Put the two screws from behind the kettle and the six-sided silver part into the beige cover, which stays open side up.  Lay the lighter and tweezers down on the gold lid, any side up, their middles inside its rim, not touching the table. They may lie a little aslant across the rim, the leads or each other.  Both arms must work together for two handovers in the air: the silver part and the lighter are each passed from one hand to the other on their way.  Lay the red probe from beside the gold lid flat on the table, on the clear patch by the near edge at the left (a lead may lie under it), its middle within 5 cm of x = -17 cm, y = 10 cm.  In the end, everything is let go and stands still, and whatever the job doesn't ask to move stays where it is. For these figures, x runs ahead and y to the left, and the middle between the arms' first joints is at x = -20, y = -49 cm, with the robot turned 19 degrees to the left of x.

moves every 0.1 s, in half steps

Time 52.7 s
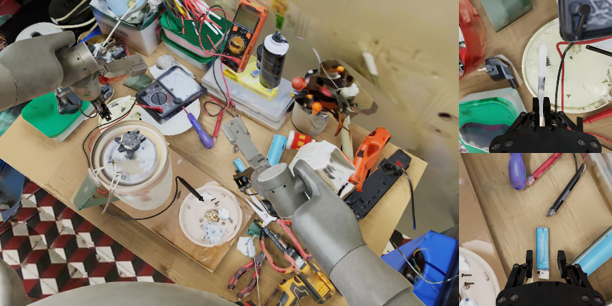C565 R510727340479583551585490552033e561644243 L419726381493598521556521420005e397613312

R496506500 L501514502
R497506499 L501512502
R497506499 L501512502
R495504498 L501508502
R495504498 L501504502
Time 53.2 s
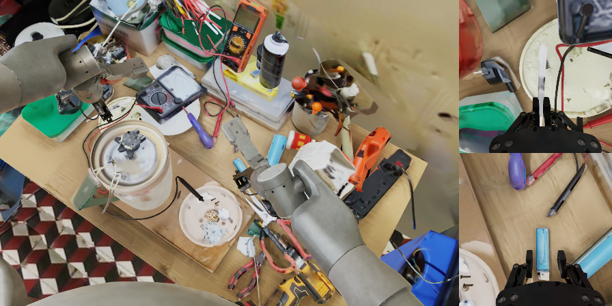C565 R510728341479583551585490552033e561645243 L420728381493598520556521420005e398614313

R497502497
R497502499
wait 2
R497502497
R497502497
hold
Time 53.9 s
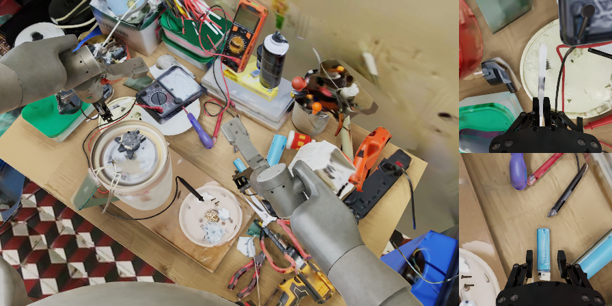C565 R509728340479583551585490552033e561645242 L420728382493598521556521420005e398614313

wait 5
R503508501502504506500 L502506499
R504514500504510509500 L503510501
R507516497503510507500 L502510499
R503512497503508507500 L502510499
R500510500503506507500 L502510499
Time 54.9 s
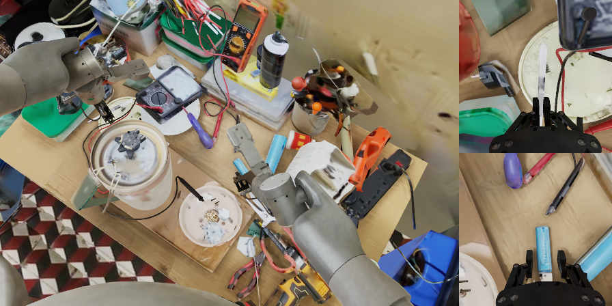C565 R510731340477580555588492547033e561648240 L420730382493598521556521420005e400615313

R502510499500506506500 L502508499
R502508499500506504500 L500506500
R503506501 L500506500
R503508501 L500508500
R501506502 L501506497
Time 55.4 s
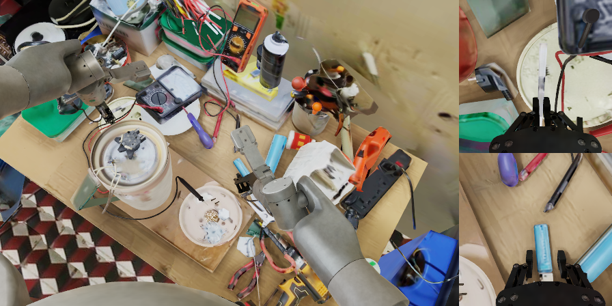C565 R511733340477580556589494545033e561649239 L420732382492598521556521420005e401616314

hold
hold
hold
hold
hold
hold
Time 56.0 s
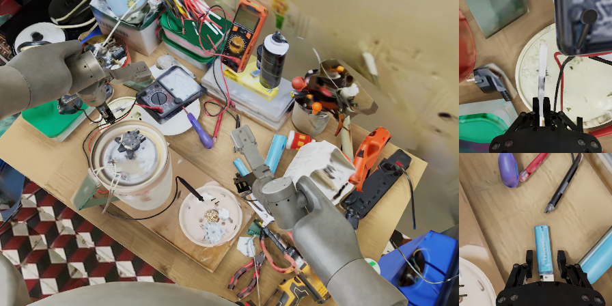C565 R510733340477580556589495545033e560650239 L420732382493598521556521420005e401616314

R500502500500500500477 L498500501498498501514
R500502500500500500477 L498500501498498501509
R501502502500500500484 L501500502500500500507
R501500502500500500493
R501488502500500500493 L502490499
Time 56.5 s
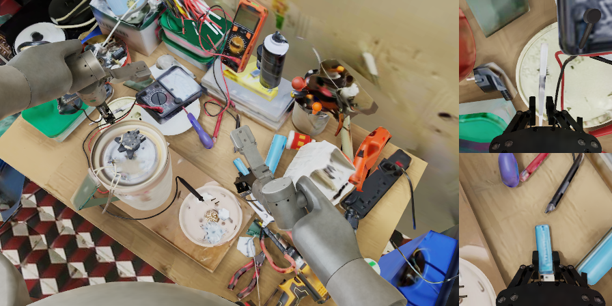C565 R510733340477580556589495545018e560649239 L420732381492598520556521420014e401616314

R500478500500500500493 L502482499
R501454504 L503460501
R504438505 L506446498
R505454507 L506462500
R505480507 L504484505
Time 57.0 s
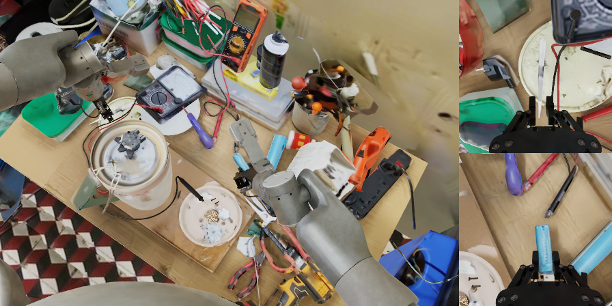C565 R510725340477580555589495545018e564648239 L421725380492598520556521420014e397613312

R503494503 L501496502
R501494504
R501494504
R503494503 L500498504
R503494503 L500498504
R504494505
R502496506
R501496504
R500494504
R501494504
R501494504
R501494504
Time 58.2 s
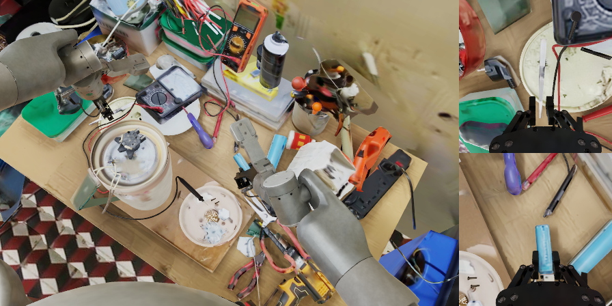C565 R510725340477580555589495545018e564647239 L421724381492598520556521420014e396612311

R500474500504496500490 L512470493502508495518
R499452498506492500490 L525440488506516489518
R490434502510488498490 L545416484508522482513
R479424506514484499490 L562408482511526478500
R465422510517482500490 L575406483512528476500
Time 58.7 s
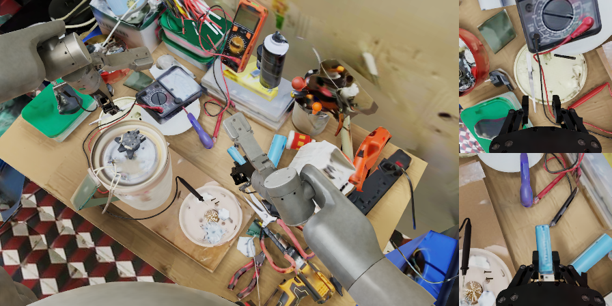C565 R506712340471576559584491553017e569644238 L431708377508596526543520412031e386608303

R462426513517482500490 L576408481512530476500
R458426513516480498490 L577410476512530476500
R459424512516478498490 L576412470510530477500
R461424509516478498490 L575414462511530478500
R464426508516480496504e506480509 L576416457511530478500
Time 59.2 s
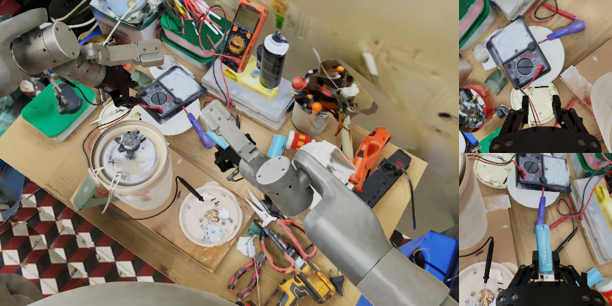C565 R496694342461568562573482565017e572637241 L450687369534590528521522405031e378608293

R469432508514482497490e505482507 L570422449509530479500
R471434507513482499493 L564426449510530481500
R475440508516480498493 L549436450512532480500
R479446506518480497493 L537442453512532480500
R483460505516480496490 L521452455512530480500e480492461
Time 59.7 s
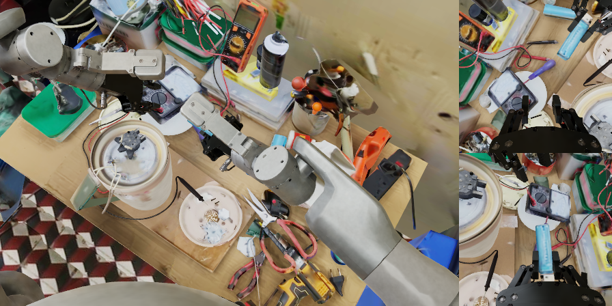C565 R489680343451560563561472574017e573631243 L464670357557579523497530405031e373610285

R484464504516478496490 L514454460512530482500e481488462
R487468505518478497490 L502476456509530486500
R491472506518480497504 L501478459511532485500
R495480504514484497500 L505486470510526487500
R495486504509488496490 L507496480505518491500
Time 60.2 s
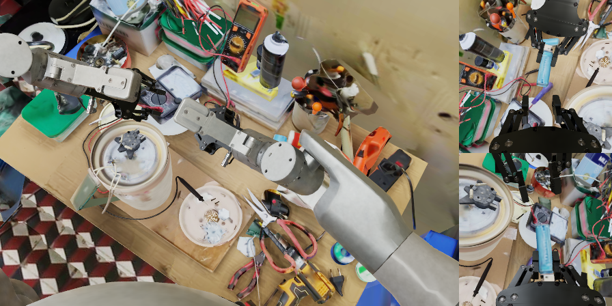C565 R485673344441553561547461579017e575627243 L467662348572568513477541412031e370609278

R497490503507490497490 L509500486503514492500
R497492503507492497504 L506502489502510495500
R499492503506494498500 L506506493501506497500
R496492501506494500490 L507508497
R496492501506494500490 L508510499501502497500
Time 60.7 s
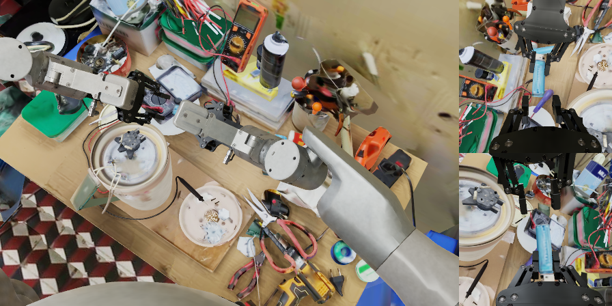C565 R484671344438550560541456580017e575626244 L469663346575565510473544415031e370609279

R498496501506494498504 L507510497
R499494503506494498500 L507510497499504498500
R499496503504496499490 L506506498
L502504499
R500500500500500500504
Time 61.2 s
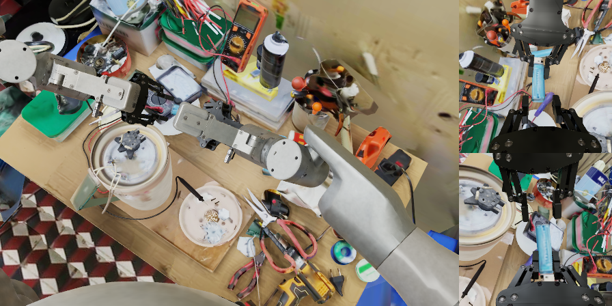C565 R484671344436549559538453580017e575625244 L470664346576564508472545415031e370609280

hold
R500498500500500500490
hold
R500498500500500500504
R493496498501498497500
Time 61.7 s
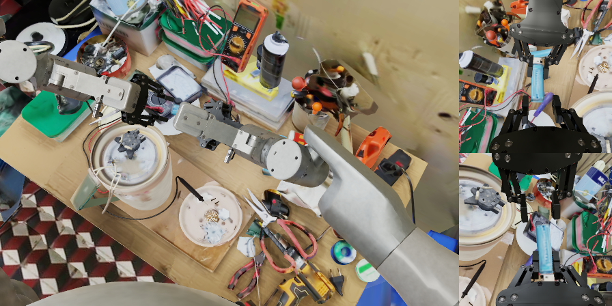C565 R484670344436549559538453580017e575625244 L470664346576564508472545415031e370609280

R485492500501498497490
R480488497
R481486497502498499504
R486484497
R490482497500498500490
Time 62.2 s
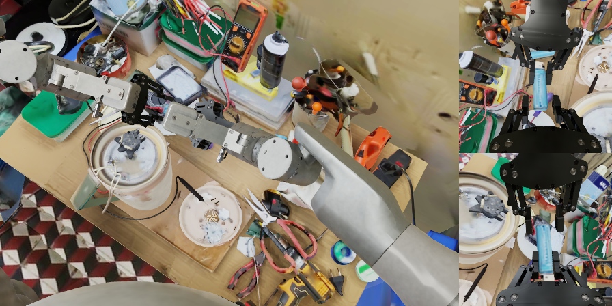C565 R480668343436550558536452580017e574624245 L470664346576564508472545415031e370609280

R492484497
R495482498502500499504
R497488497
R498492501501500502490
R501496502
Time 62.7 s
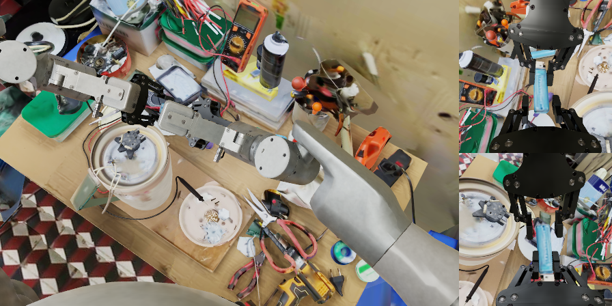C565 R479666343436550558536452580017e574623246 L470664346576564508472545415031e370609280

R501498502500500500504
hold
R501498502500500500490
L500500500500500500478
R500498500500500500504 L500500500500500500478
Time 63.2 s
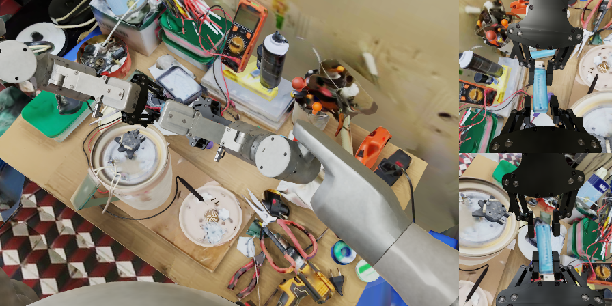C565 R479666343436550558536452580017e574623246 L470664346576564508472545415021e370609280

L500500500500500500485
R500498500500500500490 L500500500500500500493
L500500500500500500493
R500498500500500500504 L500500500500500500494
L498500501500500500504
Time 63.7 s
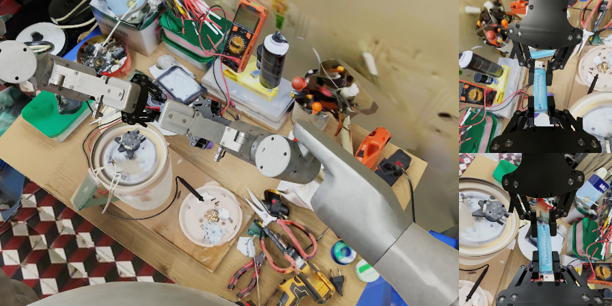C565 R479666343436550558535452581017e574623246 L470664346576564508472545415017e370609280

R498498501501500502490 L498500501500500500490
hold
R500498500500500500504 L500500500500498500504
hold
R498498501500500500490
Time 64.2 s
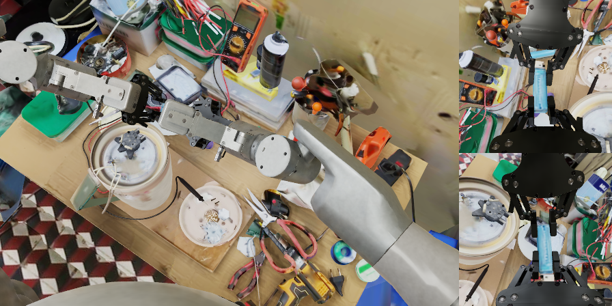C565 R479666343436550558535453581017e574623246 L470664346576564508472545415017e370609280

L498500501500500500490
R498498501501500502504
R500498500503500501518 L498500501500500500504
R500498500503500501517
R526496490498502501513 L471498509497492499490
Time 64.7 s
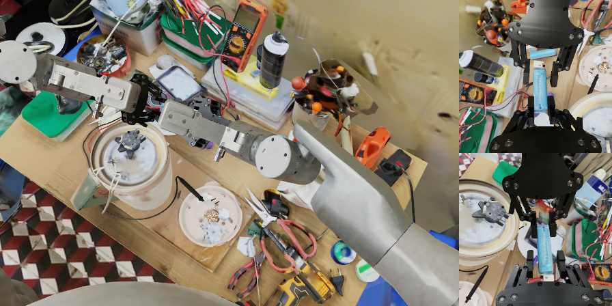C565 R480666342436550558536452580032e575622245 L469664346576564509473544415017e370609279

R550496480494504502500 L445498518496484495490
R567494478488508503500 L436512534495478493504
R566492476486508503500 L443528540495476493500
R562490478486508503500 L447536540493476494490
R564492477484510504500 L448540536493478494490
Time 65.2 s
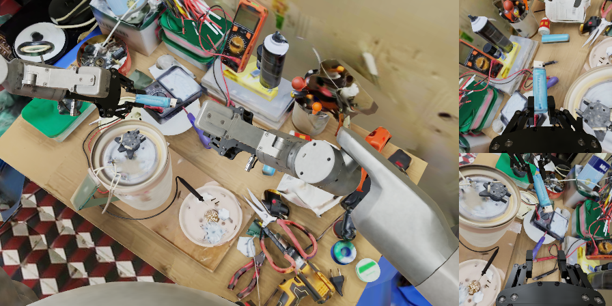C565 R494665336437555556542463583033e584621237 L456669355577560520492541409017e368609274

R563492475483510505500 L448542538493478494504e501486502
R562492473483510507500e531504460 L449542535493476494500e502484506
R559492476483510507500e528506463 L451550528491476495500
R555494476481510507500 L451554522491478493490
R550496480483510507500 L454554518491480493490
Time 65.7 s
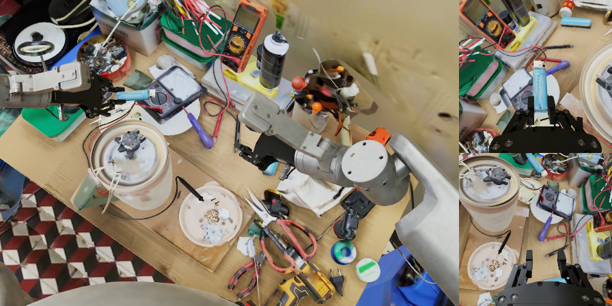C565 R508663329439560551550479584033e591620229 L443680363576556533514535407017e368607275

R545496484485510506500 L455554516493480492504
R541496484483510507500 L455556511493478492500
R539494485483510507500 L454560508491478493490
R536496488486510508500 L458562502491480493490
R533498491486510508500 L459564499491480493504
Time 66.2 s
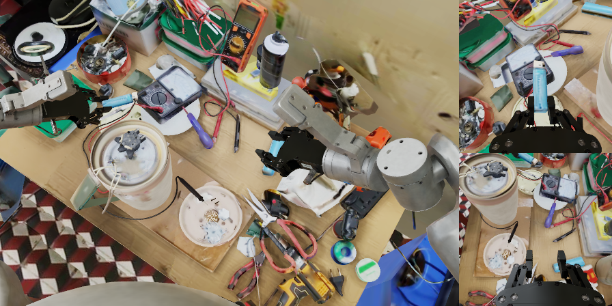C565 R517662325439563547558495581033e594619224 L432693365573553544534527410017e370607278

R530500490485508506500 L460562497491480493500e514494535
R518500497493504503500 L462564498490478491500e519496542
R509498501 L465574492486476493490
L476558493490482496490
L488548496491480495504
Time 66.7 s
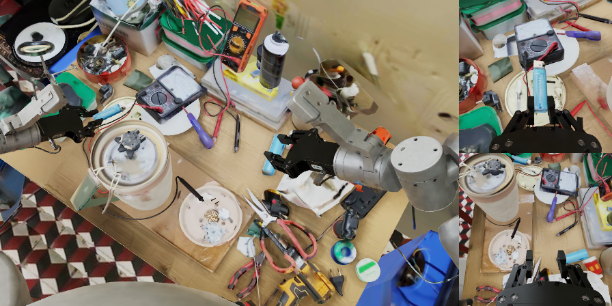C565 R520662324439564546560500580033e595618222 L423707366566551555554517418017e374608287

L493550503490472491500
L508554499486470493500
L522546500486470493500
L535542501488470492500
L538548502488470492500
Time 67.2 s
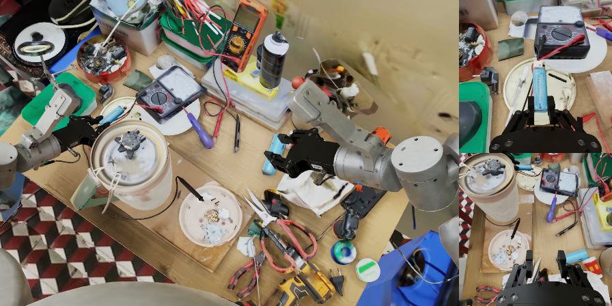C565 R520662324438564546560500580033e595618222 L425718369551553568577506437017e379611294

L531532496493484494500
L524530495495494498500e511522511
L513532499495490498500e510526509
L509534494495490498500
L506530493
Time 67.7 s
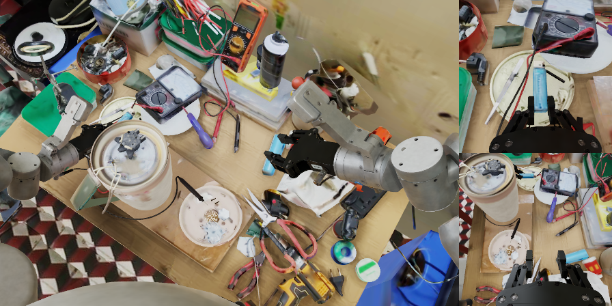C565 R520662324438564546560500580033e595618222 L429726368546554570583501445017e383616299

L508520503499498498500
L507518502499498498500
L508516499
L506514500499498498500
L504512500
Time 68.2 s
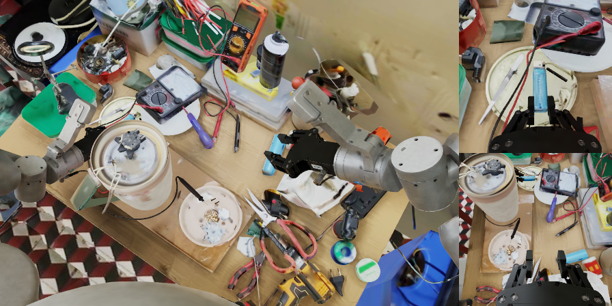C565 R520662324438564546560500580033e595618222 L429730369545554571584500446017e386619301

L504512499
L504510500
L504510500500498500500
L504506499
L504502499
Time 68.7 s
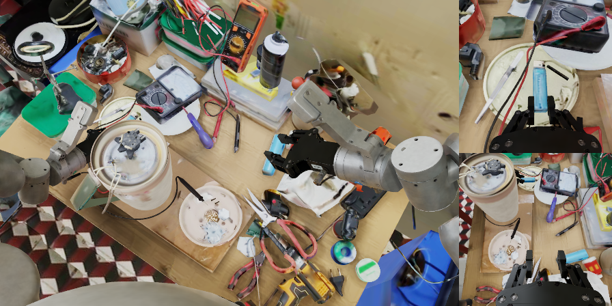C565 R520662324438564546560500580033e595618222 L429732369544554572585500447017e387621302

hold
hold
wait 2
L502500499500502500514
L502498499500502500511
L494474491498508501508
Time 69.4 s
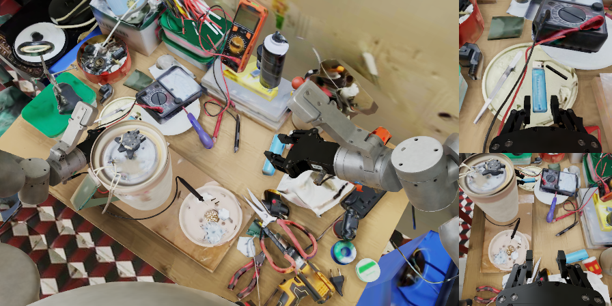C565 R520662324438564546560500580033e595618222 L430731368546555570584499446027e387620302

L488450485498514501500
L493456488501524502500
L509478486501532502500
L514492486500536504500
L512496487498538505500
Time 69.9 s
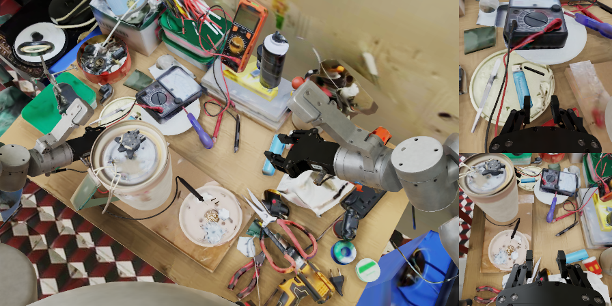C565 R520662324438564546560500580033e595618222 L432725362562557554566500425027e382615298

L507496491498538505500
L504496494500536504500
L507496495500536504500
L507498495500538504500
L507498497501538504500
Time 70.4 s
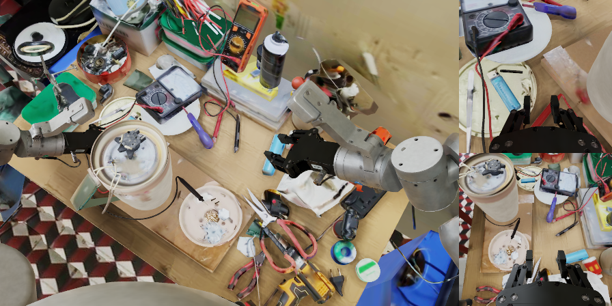C565 R520662324438564546560500580033e595618222 L433725359574561529537500407027e384617301

L507498495501538504500e515524511
L507498495501538504500e518526512
L501504491500538504500
L502508488500538504500
L506508493500536504500
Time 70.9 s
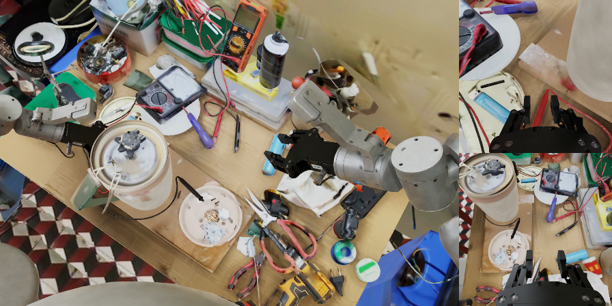C565 R520662324438564546560500580033e595618222 L434725356577563502503500400027e390623305

L504506499499522503500
L505506502500512500500
L502510499500512500500
L503512497501512502500
L503512497501512502500
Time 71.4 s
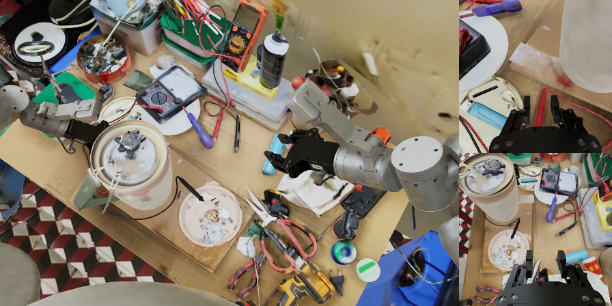C565 R520662324438564546560500580033e595618222 L435727355576564492490500401027e396628308

L501508497501510502500
L501504502
hold
hold
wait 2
L500508500500500500495
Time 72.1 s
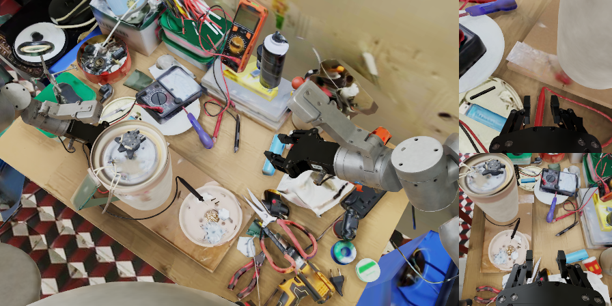C565 R520662324438564546560500580033e595618222 L435728355576565490487500401027e398630308

L500514500500500500495
L499516498
L499512498
L497512499
L500512500
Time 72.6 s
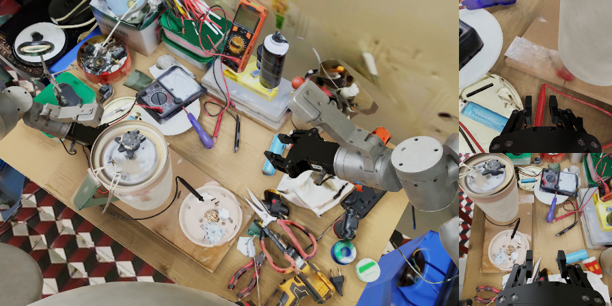C565 R520662324438564546560500580033e595618222 L434731355576565490487500401023e400634308

L500510500
L500508500
L500508500
L502508499
L502504499
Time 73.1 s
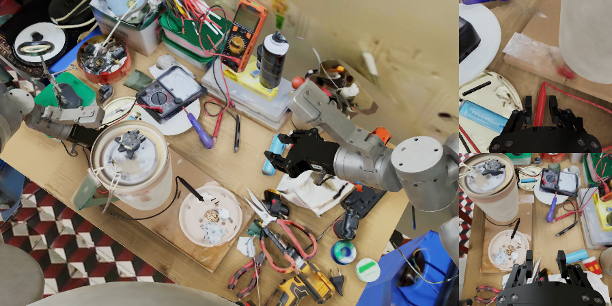C565 R520662324438564546560500580033e595618222 L434733355576565490487500401023e402637308

hold
hold
hold
L500500500499500498477
L502502499500500500477
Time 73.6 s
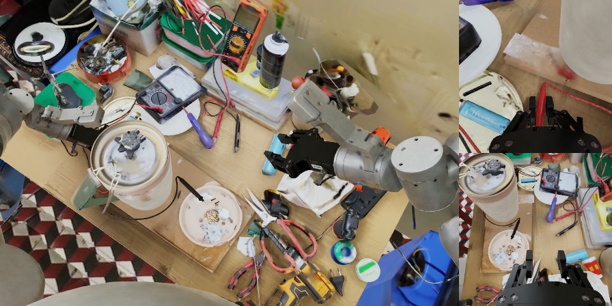C565 R520662324438564546560500580033e595618222 L434733355576564490487500401012e402637307

L502504499500500500487
L502502499498500501490
L498496494498500501491
L496490491498500501490
L490474485
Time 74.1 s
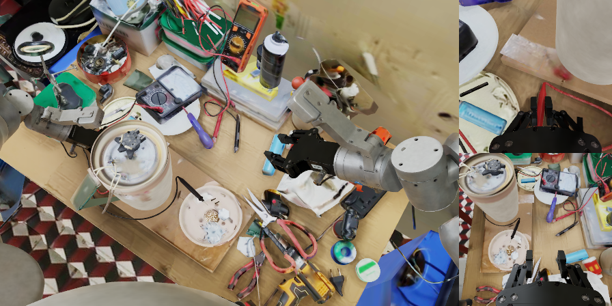C565 R520662324438564546560500580033e595618222 L434732353576564489486499401010e400635308

L484462487
L487472494
L496488500
hold
hold
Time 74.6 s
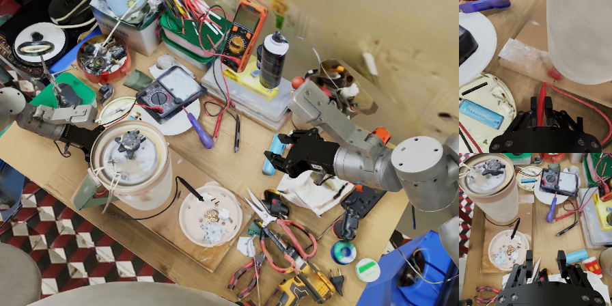C565 R520662324438564546560500580033e595618222 L432728352576564489487499401010e395628307

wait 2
L484496504500484500490
L470492505500468500490
L460490501501462502490
L461490500500462500490
L464490501499462498490
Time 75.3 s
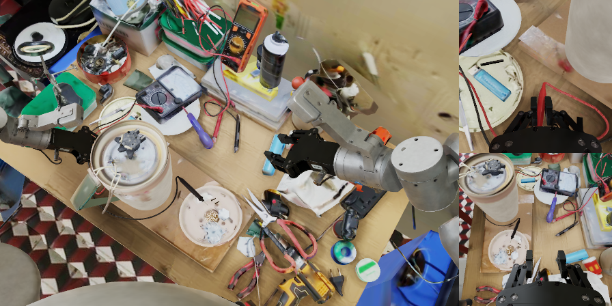C565 R520662324438564546560500580033e595618222 L425726354576564512515500401010e386620302

L464492501500462500490
L462496496498462501490
L464496495497462499490
L463498493497462499491
L464500491498462501491
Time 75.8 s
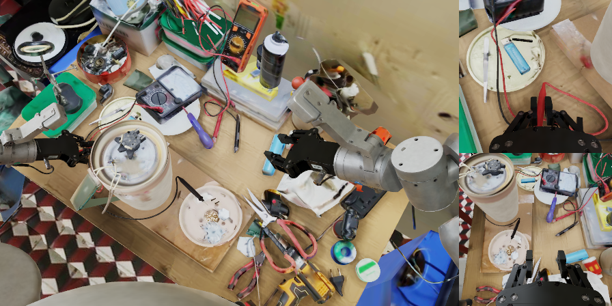C565 R520662324438564546560500580033e595618222 L416725355567564537548500412010e379613295

L463502489498462501490
L464502486498462501491
L466510475498466501490
L472514468499472498491
L481514473497484499491
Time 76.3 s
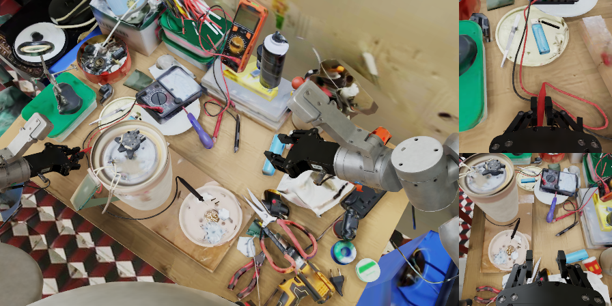C565 R520662324438564546560500580033e595618222 L409726351554564555571500430010e376610291

L487518479498492501491
L491518488500494500491
L497522486498496501490
L494516491
L495514493
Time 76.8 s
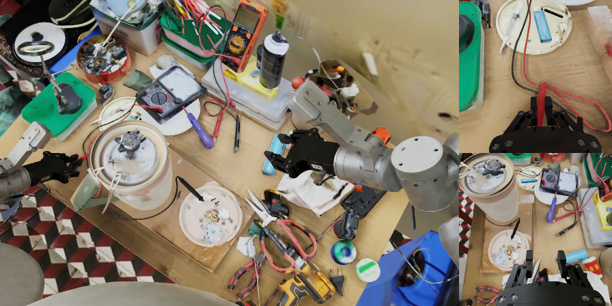C565 R520662324438564546560500580033e595618222 L407730349551564557574500433010e377611293

L497514497
L500514496500498500491
L499512496
L499512496
L499508498
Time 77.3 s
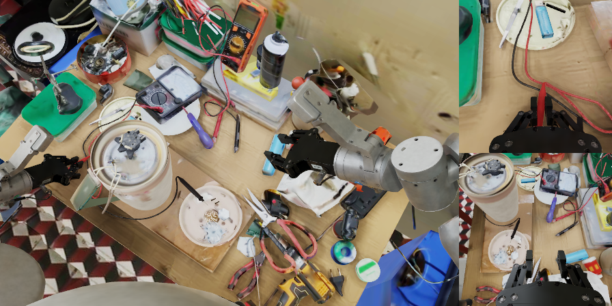C565 R520662324438564546560500580033e595618222 L407732348551564558575500434010e379613294

L499504498
hold
hold
hold
hold
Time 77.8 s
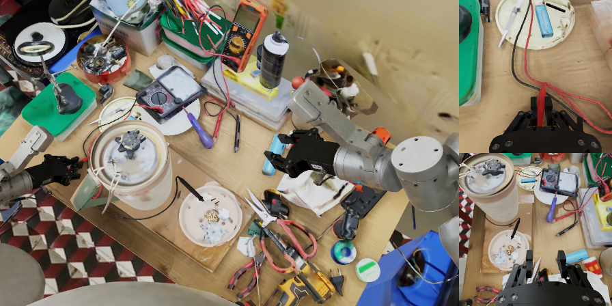C565 R520662324438564546560500580033e595618222 L407732348551564558575500434010e379614294

hold
L499502498498500501515
L499500498498500501515
L499478496500500500512
L496456495
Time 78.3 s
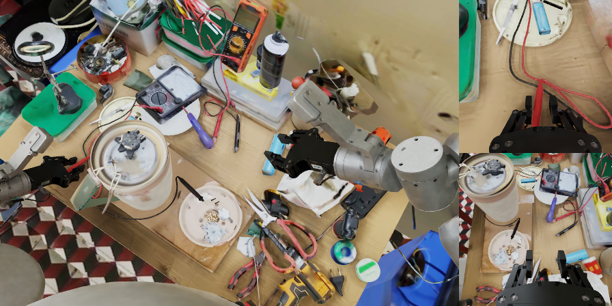C565 R520662324438564546560500580033e595618222 L406731347551565556574500433023e377611292

L493444498
L493444498
L495450498
L494454496
L500472500
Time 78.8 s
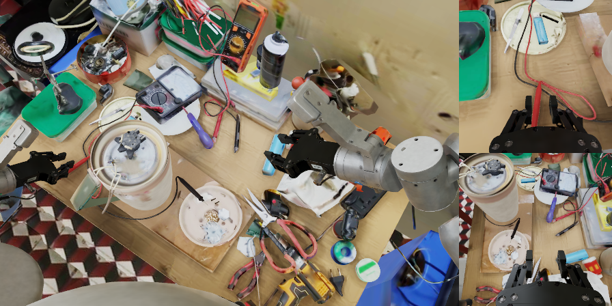C565 R520662324438564546560500580033e595618222 L404720345550565557575500434023e373602285

L501488504
L506496504
L503496503
L503496503
L503496503
L503496503
L503496503
L503496503
L503498503
hold
